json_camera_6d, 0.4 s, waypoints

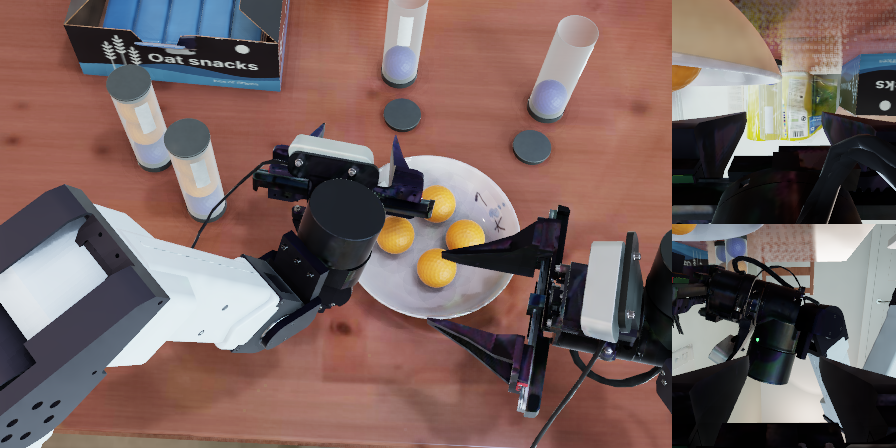R 91 53 635, -96 -17 23, -26 87 -43, 57. L 21 -83 787, 19 -73 66, -98 -19 8, 70. Camera 741, 1 -44 -90
{"right": {"position": [0.091, 0.053, 0.635], "rotation": [0.126, 0.468, 0.875, -0.256, 0.867, -0.427], "gripper": 0.057}, "left": {"position": [0.021, -0.083, 0.787], "rotation": [-0.071, 0.662, 0.746, -0.979, -0.190, 0.075], "gripper": 0.070}}

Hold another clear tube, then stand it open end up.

{"right": {"position": [0.091, 0.053, 0.635], "rotation": [0.126, 0.468, 0.875, -0.255, 0.867, -0.427], "gripper": 0.058}, "left": {"position": [-0.104, 0.012, 0.747], "rotation": [0.039, 0.659, 0.751, -0.988, 0.140, -0.072], "gripper": 0.070}}
